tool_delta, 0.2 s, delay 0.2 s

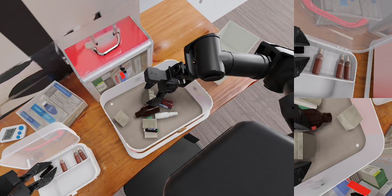R 6 726 274, -49 87 -6, -12 0 99, 69. L -376 707 -36, 24 85 47, 73 16 -67, 24. Camera 821, 0 94 34, 100 0 0

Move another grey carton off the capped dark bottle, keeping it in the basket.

R501500500500501500495 L500500500500500500501
